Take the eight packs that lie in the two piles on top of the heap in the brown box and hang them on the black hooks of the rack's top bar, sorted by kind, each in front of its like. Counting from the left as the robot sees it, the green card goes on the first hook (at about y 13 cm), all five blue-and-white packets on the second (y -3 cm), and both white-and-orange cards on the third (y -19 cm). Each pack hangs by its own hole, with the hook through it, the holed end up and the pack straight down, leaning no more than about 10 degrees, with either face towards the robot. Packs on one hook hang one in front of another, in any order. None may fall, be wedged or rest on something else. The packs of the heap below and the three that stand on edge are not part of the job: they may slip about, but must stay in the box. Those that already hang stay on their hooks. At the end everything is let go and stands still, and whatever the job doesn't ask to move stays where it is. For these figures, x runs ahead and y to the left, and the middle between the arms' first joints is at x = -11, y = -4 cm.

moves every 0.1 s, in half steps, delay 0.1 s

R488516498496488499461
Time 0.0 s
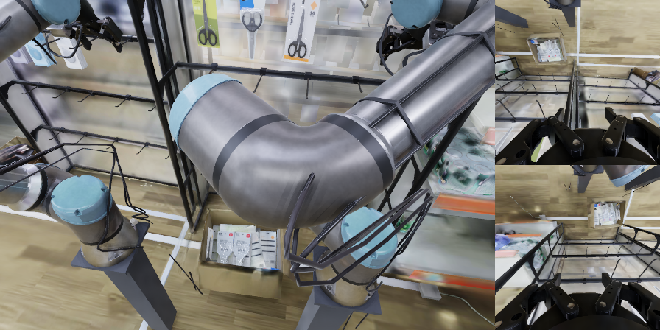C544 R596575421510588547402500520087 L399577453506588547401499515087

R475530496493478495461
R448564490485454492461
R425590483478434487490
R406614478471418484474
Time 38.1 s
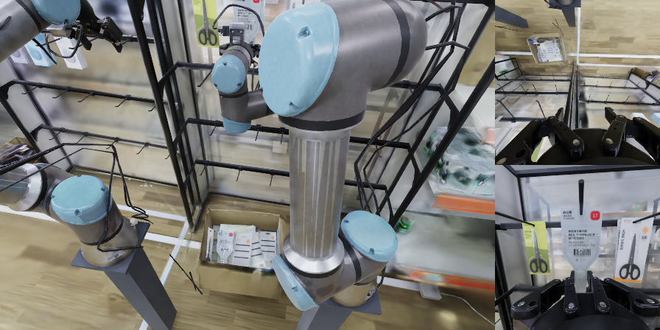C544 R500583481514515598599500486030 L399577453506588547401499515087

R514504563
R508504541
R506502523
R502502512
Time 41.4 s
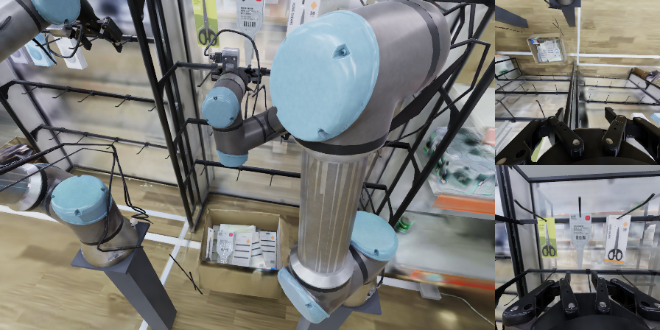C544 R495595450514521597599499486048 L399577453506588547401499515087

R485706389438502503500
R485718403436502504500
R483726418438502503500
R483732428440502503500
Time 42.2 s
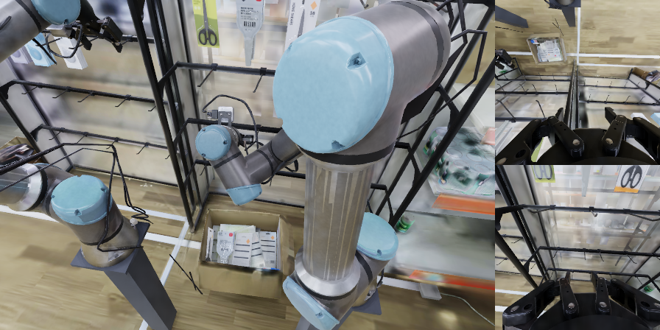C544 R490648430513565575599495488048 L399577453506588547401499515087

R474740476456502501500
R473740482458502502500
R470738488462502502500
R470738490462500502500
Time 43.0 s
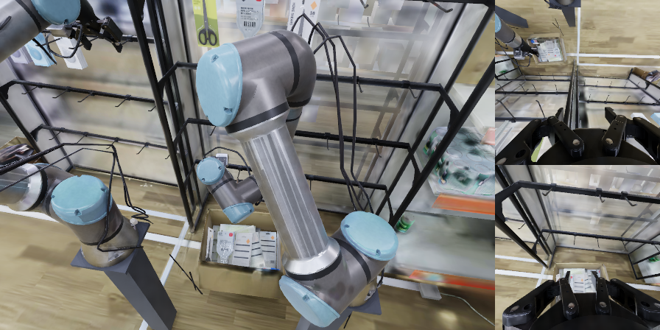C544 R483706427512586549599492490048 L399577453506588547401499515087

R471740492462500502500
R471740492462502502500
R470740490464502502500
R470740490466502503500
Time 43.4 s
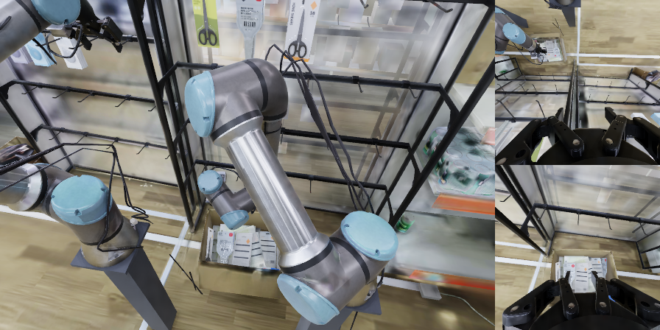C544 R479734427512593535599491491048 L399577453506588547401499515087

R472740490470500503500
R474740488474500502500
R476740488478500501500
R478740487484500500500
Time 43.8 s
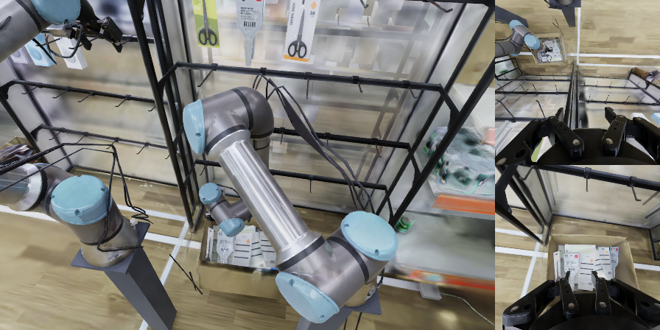C544 R475763426511597523599491492048 L399577453506588547401499515087

R480726487488500500500
R484714486492500499500
R486676486
R490642487
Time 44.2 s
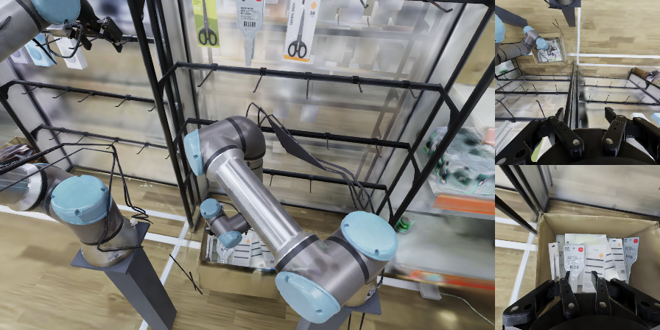C544 R473790425511598519599491492048 L399577453506588547401499515087

R493594491
R497558492
R497530494
R499516496
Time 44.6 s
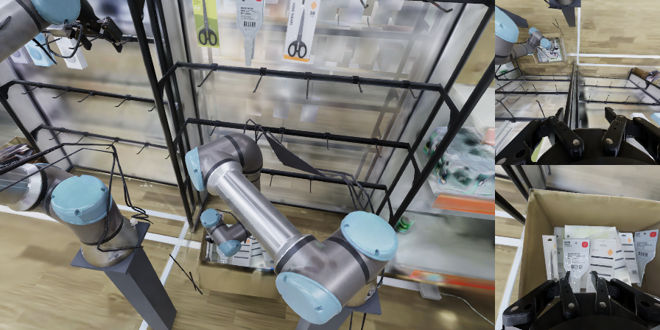C544 R472801424511598518599490492048 L399577453506588547401499515087

R500508498
R500504498
hold
hold
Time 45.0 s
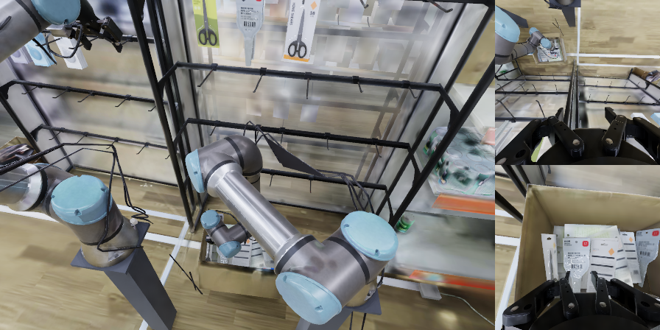C544 R472802423511598518599490492048 L399577453506588547401499515087

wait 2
R498516490
R495534483
R493560467500500502500
R489582457
R488594451
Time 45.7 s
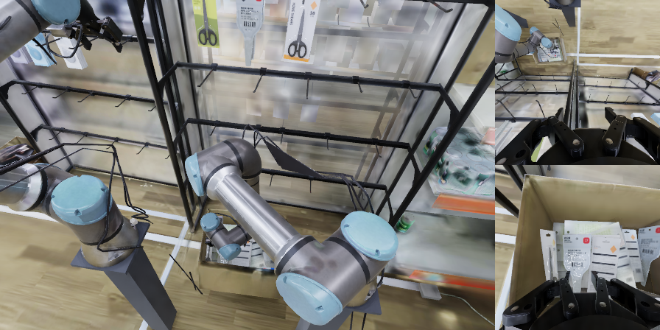C544 R471806421511598518599490492048 L399577453506588547401499515087

R488600449
R492590463
R496580476
R500562490
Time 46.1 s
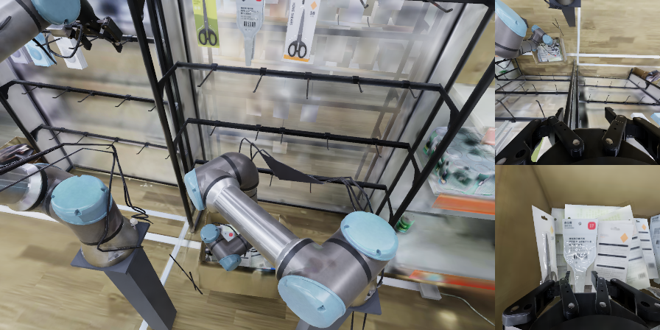C544 R470818415510598518599491492048 L399577453506588547401499515087

R502548500
R502530502
R502518502
R502510502500500502472
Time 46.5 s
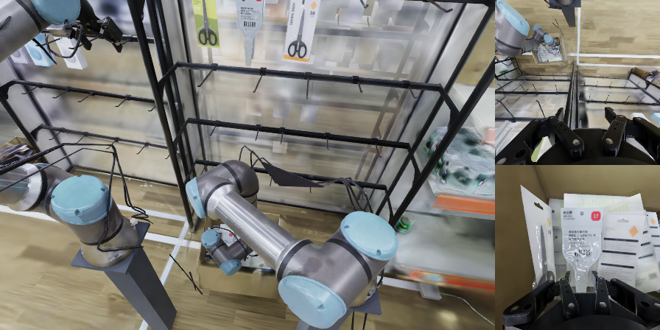C544 R470823415510598518599491492048 L399577453506588547401499515087

R502504502500500502472
R502502502500500502472
hold
R500500502502500500486
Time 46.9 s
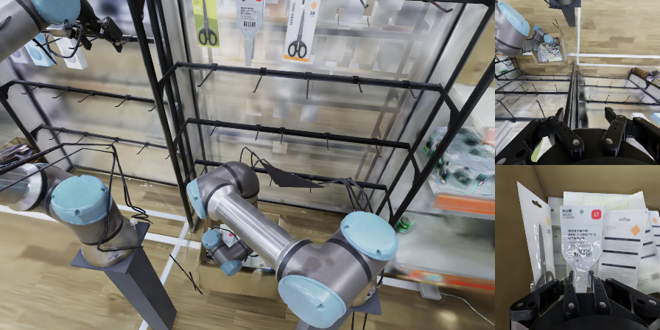C544 R470824415509598518599492492030 L399577453506588547401499515087

R500500502502500500490
R500500502500500500490
R500498502500500500490
hold
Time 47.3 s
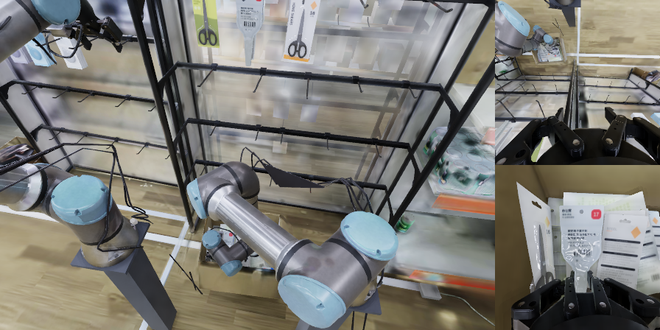C544 R471824415509598518599492492030 L399577453506588547401499515087

hold
hold
hold
R500482502
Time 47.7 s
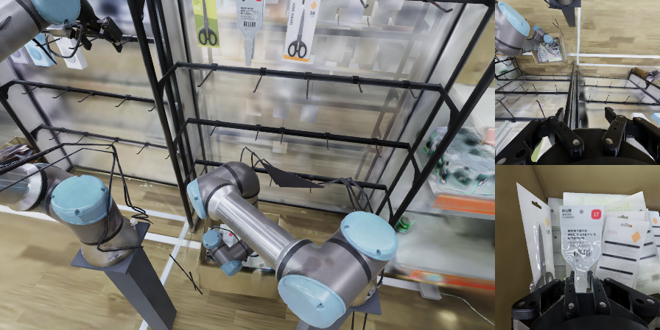C544 R471824415509598518599492492030 L399577453506588547401499515087

R499462506
R500434514
R501410520502500500490
R502382526506502501490
R503362530510502502490
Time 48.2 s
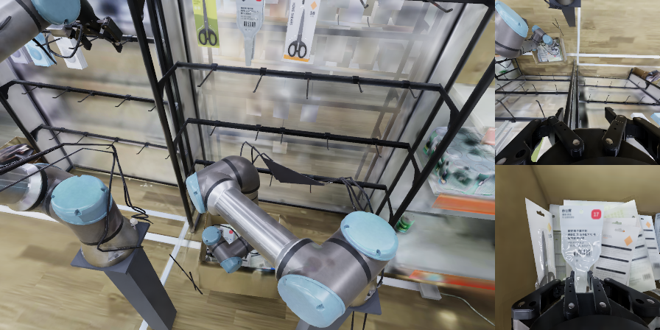C544 R471816416509598518599492492030 L399577453506588547401499515087

R503334536517504504490
R504310540521506503490
R504306540521506505490
R506308540521506505490
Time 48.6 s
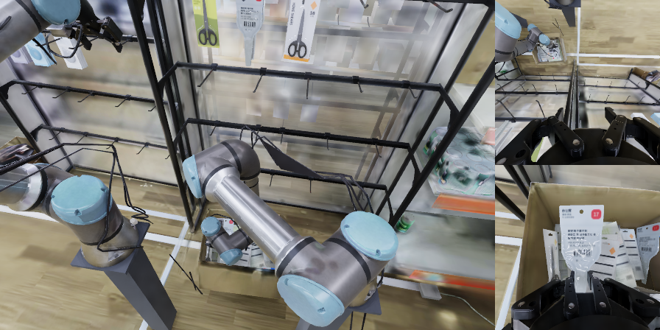C544 R471796420509597524599494490030 L399577453506588547401499515087

R505340534519506503490
R504372528515504504490
R503414518510504502490
R502448512506502501490
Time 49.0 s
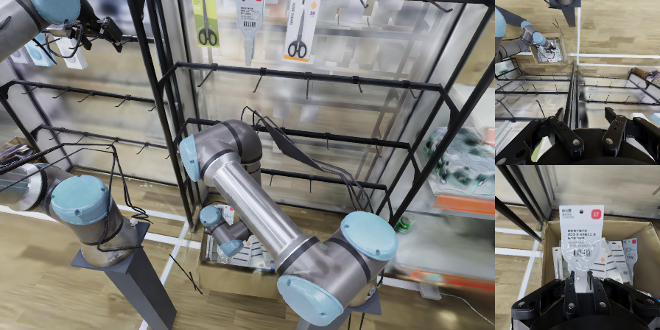C544 R472777424508595531599496488030 L399577453506588547401499515087

R501470508
R499486504
R499492504
R498496502
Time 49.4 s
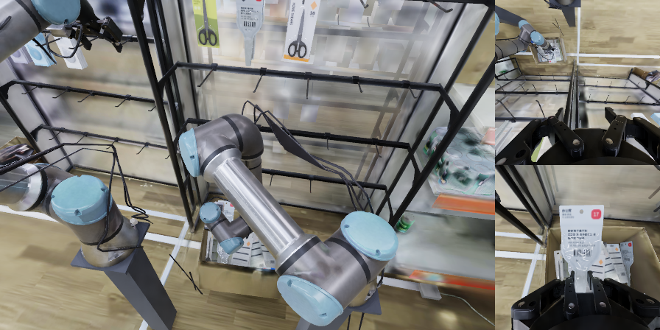C544 R472774425508594532599496487030 L399577453506588547401499515087

hold
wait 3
R502482500502500500490
R504464499504500499490
R510422500508500501490
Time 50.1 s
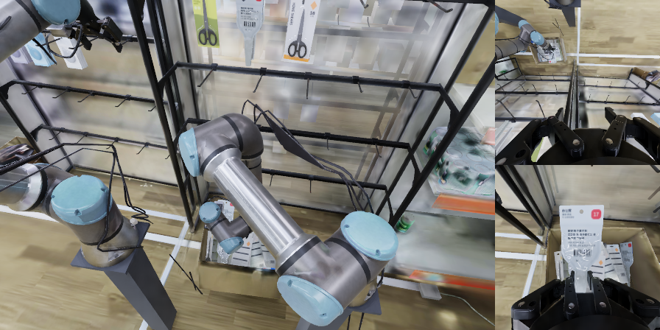C544 R472773425508594533599496487030 L399577453506588547401499515087

R516386502512500500490
R523344503516500500490
R527314502518500499490
R529294504520500497490
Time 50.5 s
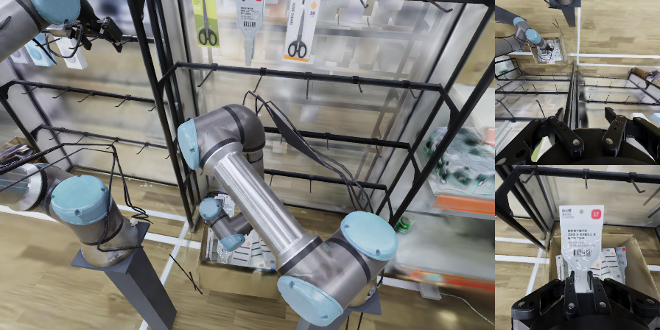C544 R474758426508592538599497487030 L399577453506588547401499515087

R531282501522502497490
R533278501522502497490
R535276501522502499490
R535274501522500499490
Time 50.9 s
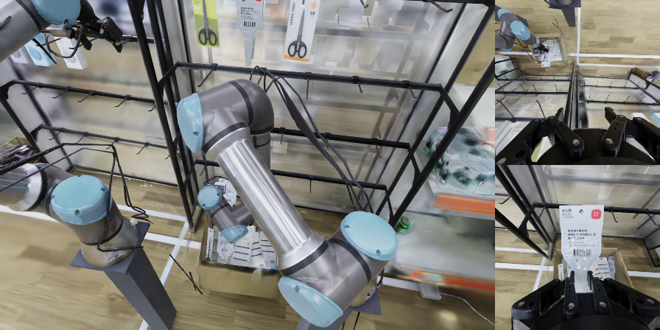C544 R478732426509588546599497486030 L399577453506588547401499515087

R535274501522500499490
R535274501522500499490
R534274499522500497490
R535274501522500497490
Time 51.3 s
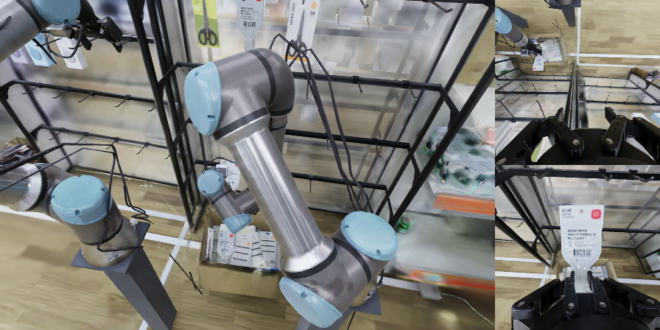C544 R481704427509584554599498485030 L399577453506588547401499515087

R535274501522500497490
R533276503524500496490
R533276505524500498490
R530276510524502498490
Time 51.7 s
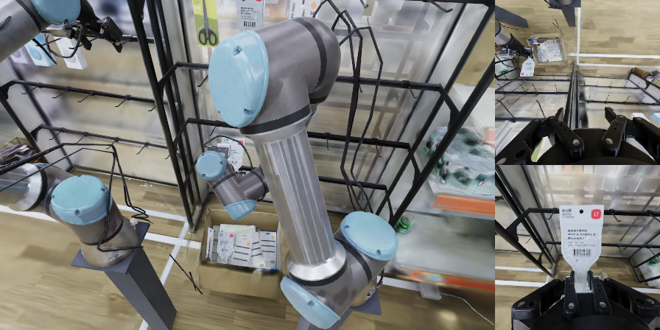C544 R485677427510578562599498485030 L399577453506588547401499515087

R528274514524502498490
R527274518524502498490
R525272520524500496490
R522272527526500496490
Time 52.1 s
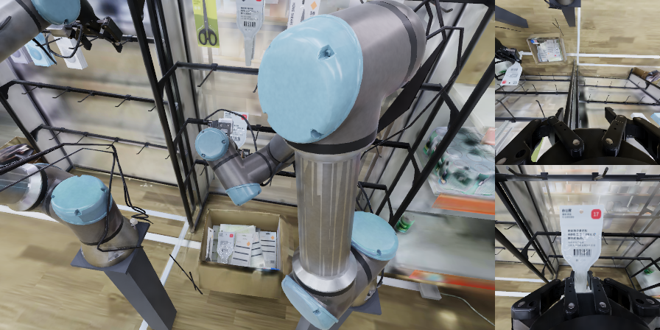C544 R488649429511571569599499484030 L399577453506588547401499515087

R521272531526500496490
R518272538526502498490
R517272542526502498490
R515274546526502498490
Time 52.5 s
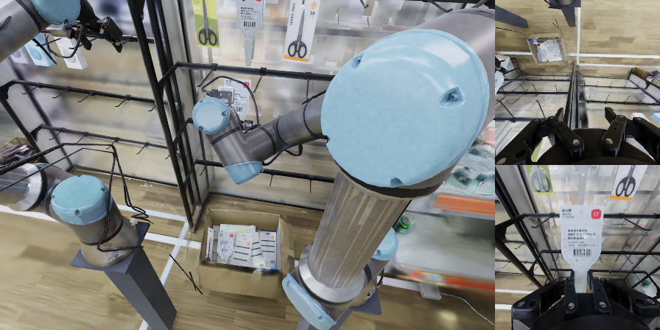C544 R490622433512563577599500484030 L399577453506588547401499515087

R514274549528502498490
R514282549526500498490
R512292549526500498490
R512328555520500497490
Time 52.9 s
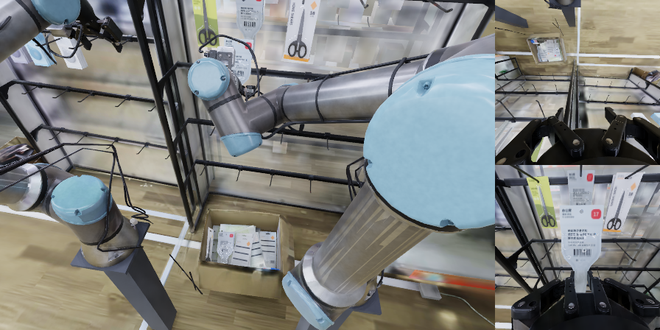C544 R492595439513554583599501484030 L399577453506588547401499515087

R513362561516500498490
R512404563510500498490
R512436565506500499490
R508462549
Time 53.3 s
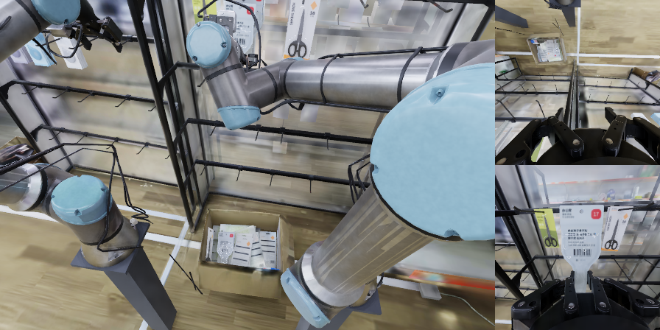C544 R493579446513548587599501484030 L399577453506588547401499515087

R505482536
R503492522
R502498512
R501500508
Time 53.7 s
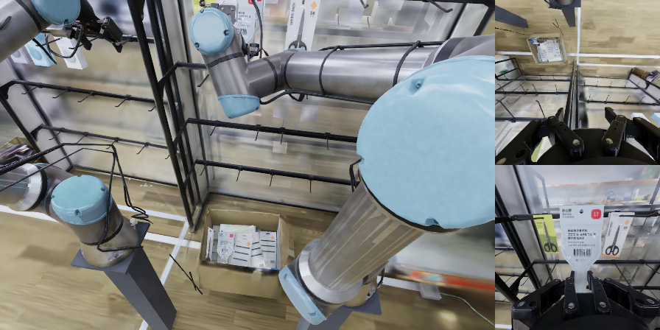C544 R494577449513548587599501484030 L399577453506588547401499515087

R499500506
R499502504
hold
hold
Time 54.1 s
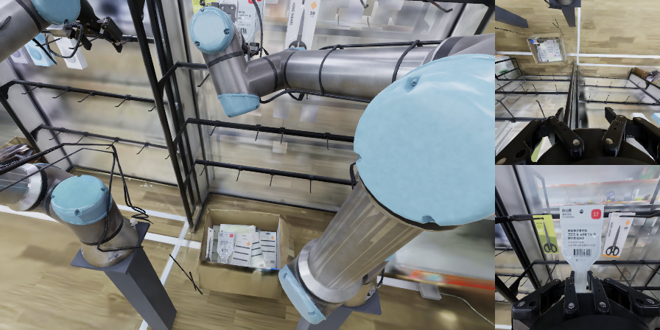C544 R494577450513548587599501484030 L399577453506588547401499515087

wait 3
R500502502
R503504508
R504506512
R504508514
R504510516
R504510516
